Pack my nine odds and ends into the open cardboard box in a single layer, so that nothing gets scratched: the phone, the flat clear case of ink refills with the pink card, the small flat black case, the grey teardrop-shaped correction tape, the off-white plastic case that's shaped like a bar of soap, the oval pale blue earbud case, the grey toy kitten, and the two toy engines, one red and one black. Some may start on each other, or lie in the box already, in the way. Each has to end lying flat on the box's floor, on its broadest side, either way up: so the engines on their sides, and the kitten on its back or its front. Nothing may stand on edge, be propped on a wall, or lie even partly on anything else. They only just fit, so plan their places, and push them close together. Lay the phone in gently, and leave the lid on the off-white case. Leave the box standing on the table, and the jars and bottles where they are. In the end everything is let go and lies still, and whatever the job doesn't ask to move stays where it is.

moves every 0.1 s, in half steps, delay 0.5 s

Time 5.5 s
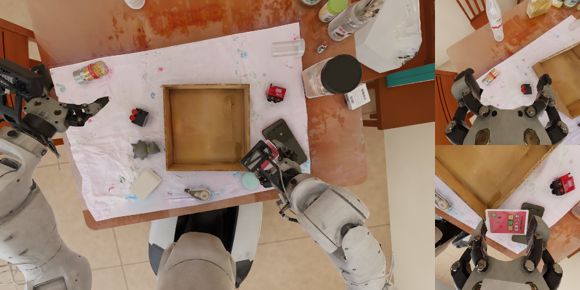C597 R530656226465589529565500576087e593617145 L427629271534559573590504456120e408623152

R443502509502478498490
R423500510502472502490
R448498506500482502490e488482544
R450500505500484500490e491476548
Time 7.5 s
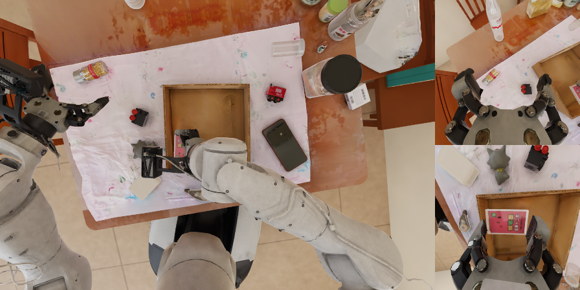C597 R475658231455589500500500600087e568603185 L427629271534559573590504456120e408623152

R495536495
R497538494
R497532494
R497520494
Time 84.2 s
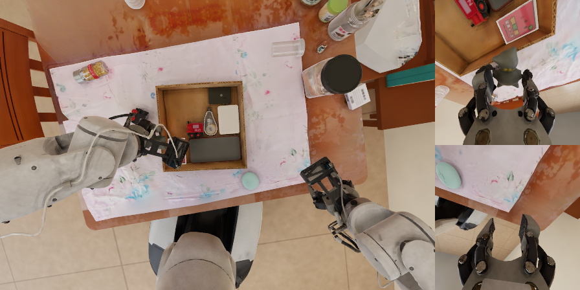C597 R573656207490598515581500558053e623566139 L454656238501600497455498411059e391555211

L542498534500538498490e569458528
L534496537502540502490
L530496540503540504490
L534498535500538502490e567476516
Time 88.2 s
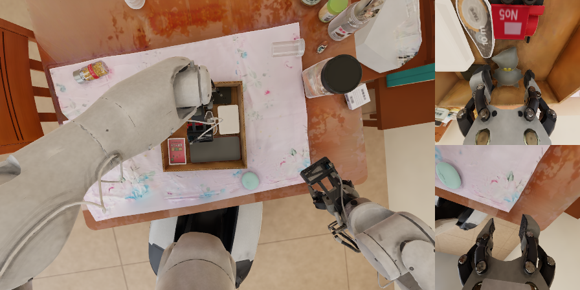C597 R573656207490598515581500558053e623566139 L483675265498600498400498493067e442561222

L500456502
L502444500
L509418491500498498500
L515400480500496498500
L531428463502492498500
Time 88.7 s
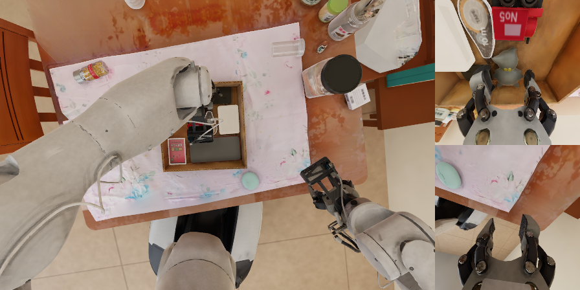C597 R573656207490598515581500558053e623566139 L483673265498600498400498493067e442558223

L541468447502490500500
L545490433498490500500e512480496
L528492459498494498500e519476495
L523498464500494502500
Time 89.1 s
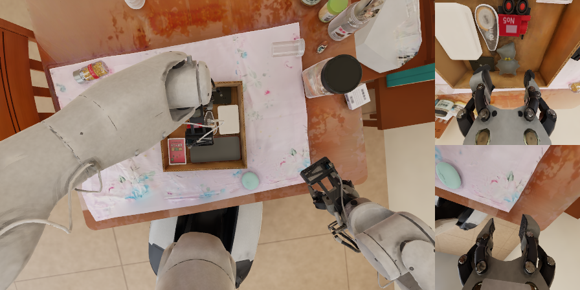C597 R573656207490598515581500558053e623566139 L484658262498600497400498491067e439550223

L525506454502488502500
L545508433500490500500
L529506451e533482491
L531506453498494498500e543476488
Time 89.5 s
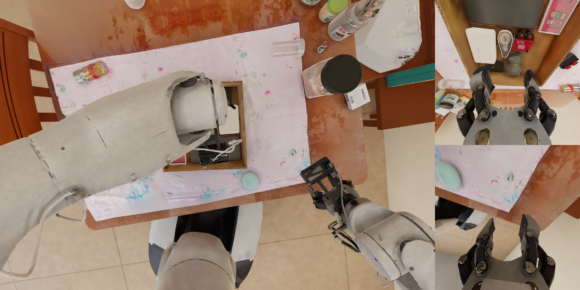C597 R573656207490598515581500558053e623566139 L492654252500600497401499484067e438544222

L527504453500490502500
L536506440500488502500
L528504457500494500500
L530506455500494500500e540486486
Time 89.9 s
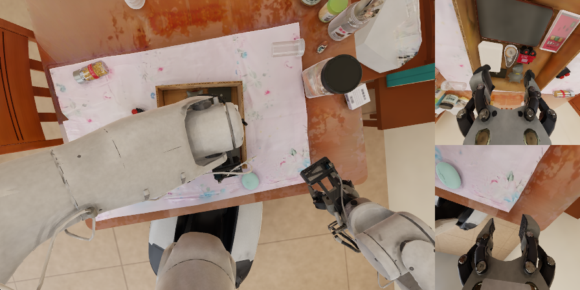C597 R573656207490598515581500558053e623566139 L498655242500600497403499476067e441542221

L535506448500488500500e550484482
L538506440500490502500
L523506462
L528506457500494500500
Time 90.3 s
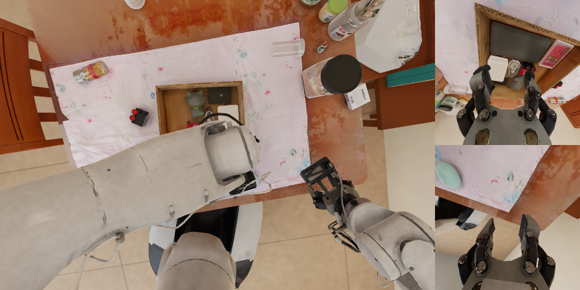C597 R573656207490598515581500558053e623566139 L504656233499600497405498469067e449540219

L535508448500490500500
L543510433500490500500
L528508455500494500500
L526516458500494500500e512530502
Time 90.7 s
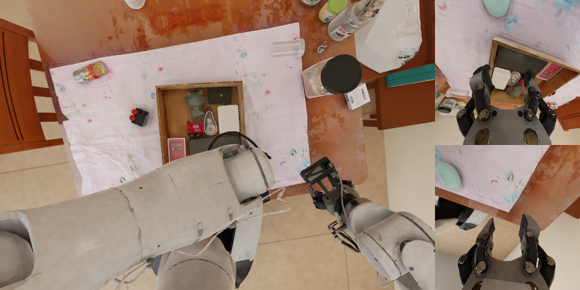C597 R573656207490598515581500558053e623566139 L511657224499600497408498462067e456538217

L526522460500490500500e509542505
L531522449496492499500
L526518460498494500500
L520514471
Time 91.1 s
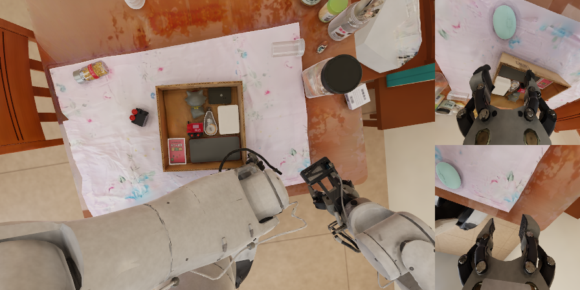C597 R573656207490598515581500558053e623566139 L517658215500600498411499455067e461540215

L517510477500496500500e495538507
L513508482e488542512
L511508480
L510508484498496498500
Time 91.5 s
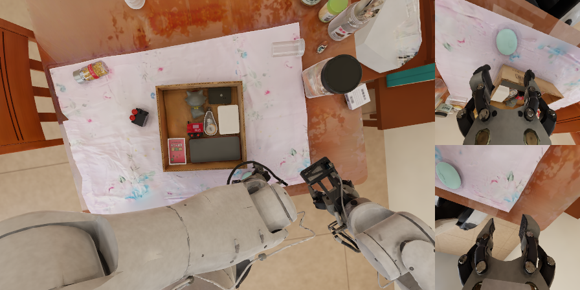C597 R573656207490598515581500558053e623566139 L522663206499600497414498450067e464546215

L509506491
L508506487e495528505
L508506489e491534505
L508504487498496500500
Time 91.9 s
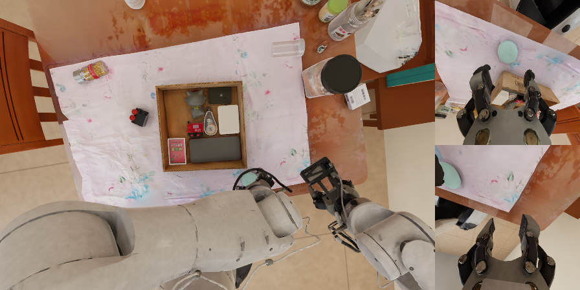C597 R573656207490598515581500558053e623566139 L524664202499600497414498448067e465552215

L505502493
L502500498
hold
hold
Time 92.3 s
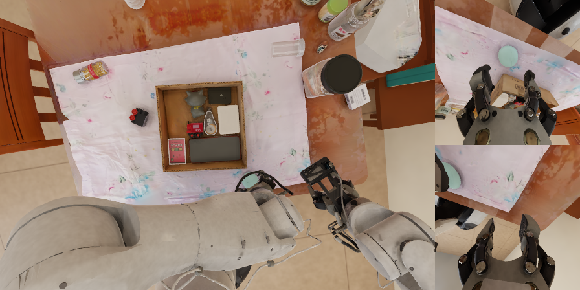C597 R573656207490598515581500558053e623566139 L526666201500600498415498447067e465555215

L502528500500498498500
L502556498500494498500
L497568496
L497566496e493574493
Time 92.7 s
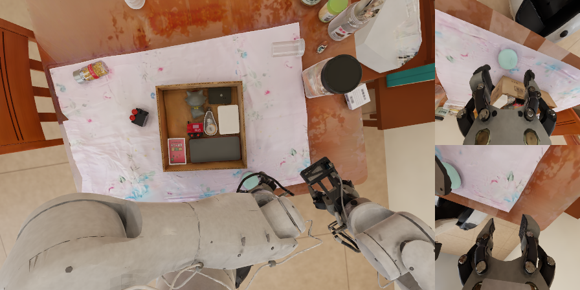C597 R573656207490598515581500558053e623566139 L526666200499600497416498446067e465558215

L498544498e485564496
L497524492
L502506498498500500460
L500502500500500500460
L500500500500500500460
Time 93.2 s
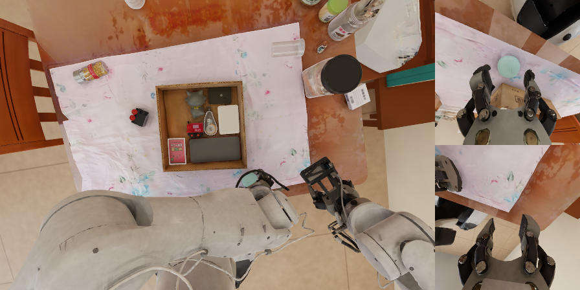C597 R573656207490598515581500558053e623566139 L527676200500600498417499444067e465564215

L500500498500500500460
L500500498500500500460
L500500498500500500460
L500488498
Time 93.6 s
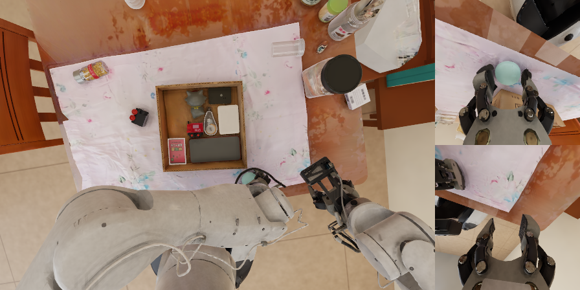C597 R573656207490598515581500558053e623566139 L526680200500600498417499444049e464571214

L500476500
L503446504e476486514
L501424504e468478519
L504412499
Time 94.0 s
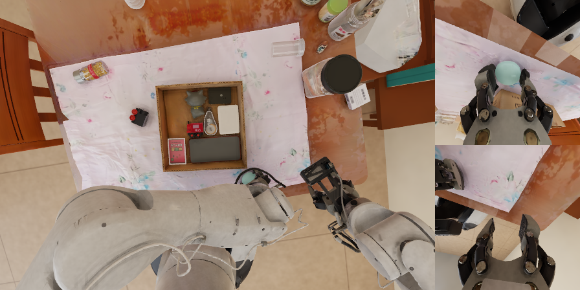C597 R573656207490598515581500558053e623566139 L526680200500600498417499444049e464570214

L504410499
L503446504
L503480506e492498503
Le494508501
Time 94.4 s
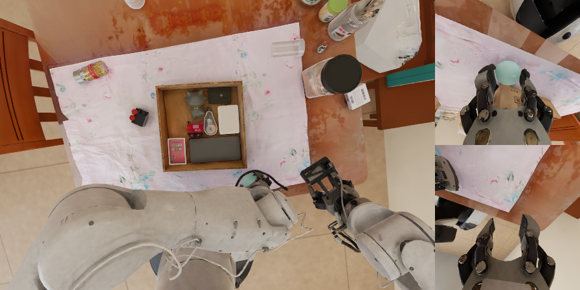C597 R573656207490598515581500558053e623566139 L526673200499600498417498444049e462568216

hold
hold
hold
L490488512500494500490
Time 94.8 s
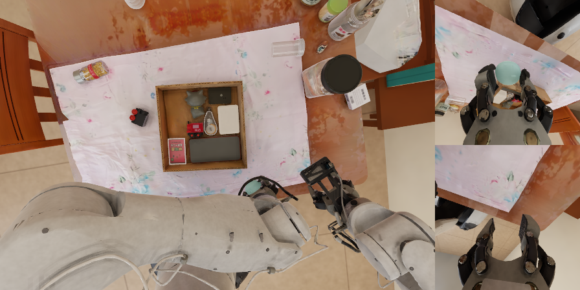C597 R573656207490598515581500558053e623566139 L527660199500600498417499444049e458562218

L479476521500490500490
L463480540500482500490
L453492550500476500490
L444498555500474500490
L463500534500486502490
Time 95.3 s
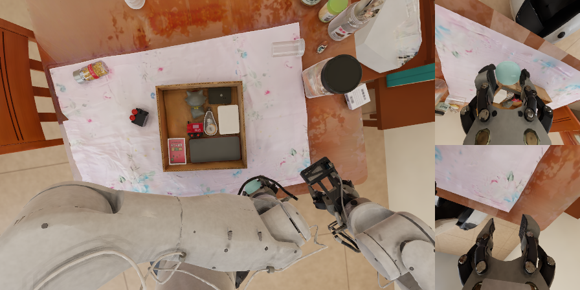C597 R573656207490598515581500558053e623566139 L526660200500600497418498443049e457562219

L463502534500484502490e458508506
L454502543500478500490e447510508
L445502555500474500490
L466500531500484500490
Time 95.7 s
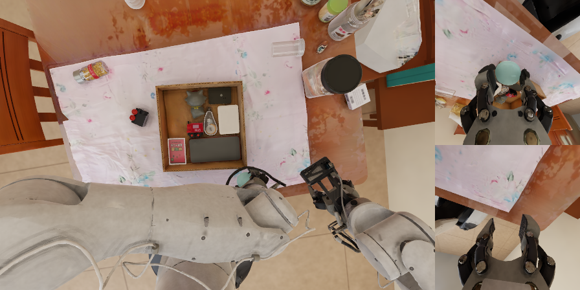C597 R573656207490598515581500558053e623566139 L517656209501600497428498431049e448560221

L466500531500484500490
L454500541500480500490
L444502555500474502490
L463502534500484502490
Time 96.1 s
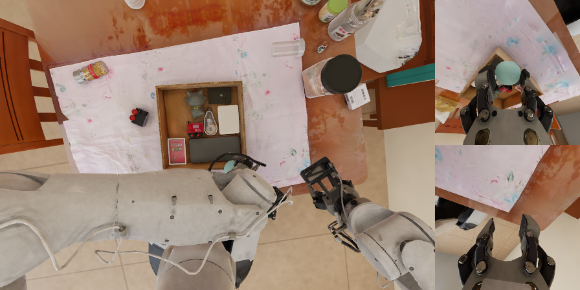C597 R573656207490598515581500558053e623566139 L509657217501600497438498422048e438560223

L463502536502484500490e463508497
L454500545500478500490e453510495
L445502553500474500490
L467500533500484500490
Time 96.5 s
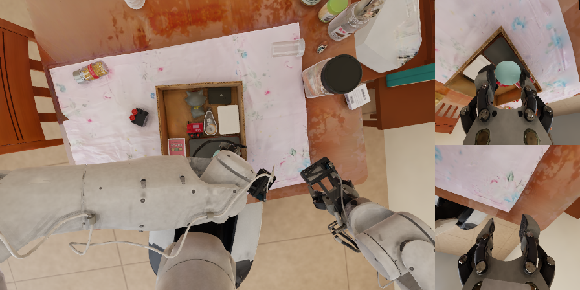C597 R573656207490598515581500558053e623566139 L501657224501600497449498414048e430560223

L465500534500482500490
L456502543500478500490
L444502557500474502490
L465502534500484500490
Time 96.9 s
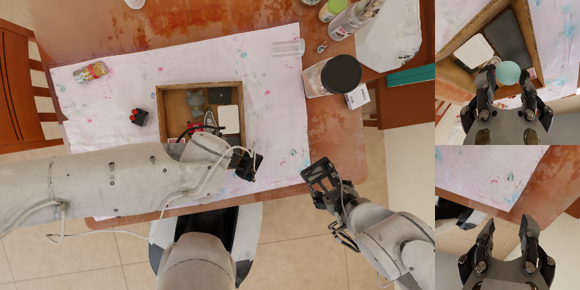C597 R573656207490598515581500558053e623566139 L493657232502600498461498408048e422560223

L463502536500482500490e474510492
L454502543500478500490
L444502555500474502490
L465500534500484500490
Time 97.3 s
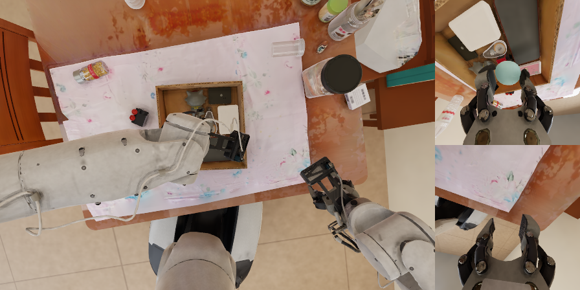C597 R573656207490598515581500558053e623566139 L485657240502600498475498403048e416560221

L470500529500486500490
L467500533500482500490
L461514538500480500490
L465528536500484500490
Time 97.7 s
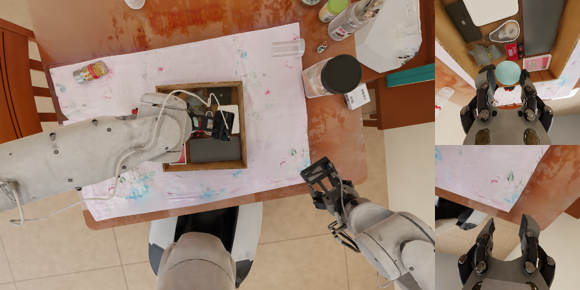C597 R573656207490598515581500558053e623566139 L476657248502600498488498401048e411561220

L478548517500492500490
L489558506e508542497
L499544494e508534499
L503534495
